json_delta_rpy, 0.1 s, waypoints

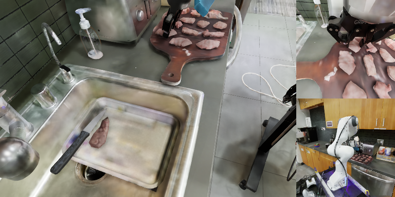R 558 249 41, 29 -2 -96, 12 -99 6, 45. Camera 252 797 422, 39 -49 -78, -83 -56 -7

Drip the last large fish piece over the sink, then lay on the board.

{"arm": {"position": {"x": -1.5, "y": -5.9, "z": -0.8}, "rotation": {"roll": 0.3, "pitch": -0.2, "yaw": -0.2}, "grip": 0.05}}
